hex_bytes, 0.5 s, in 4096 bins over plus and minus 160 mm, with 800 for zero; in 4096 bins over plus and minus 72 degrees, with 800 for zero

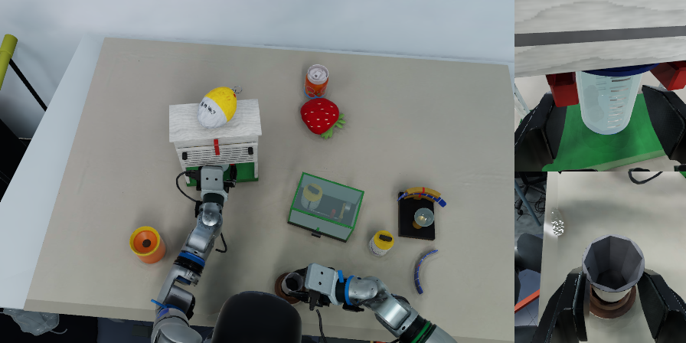R 88 967 203, -80 56 22, 22 -5 97, 40. L -87 984 505, 8 16 99, 100 0 -8, 61. Camera 1058, 1 90 44, 100 -1 0

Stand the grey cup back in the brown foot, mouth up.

80780080F8047C6813A348008008008008008003F8
